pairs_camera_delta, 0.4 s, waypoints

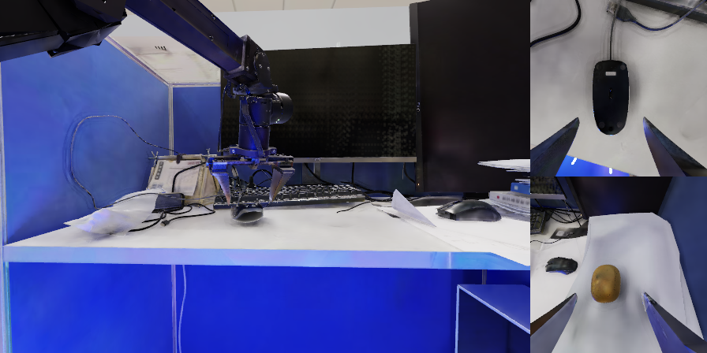R 651 -86 391, -1 62 78, 100 1 0, 87. L -29 43 485, -7 95 29, 94 -3 34, 87. Camera 119, 0 -100 -4

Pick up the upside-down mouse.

R: position x=-10 y=-44 z=-19 rotation rx=+0.2 ry=-0.8 rz=+0.0 grip=+1 | L: position x=-6 y=+36 z=+3 rotation rx=-1.4 ry=+0.2 rz=+1.1 grip=-1
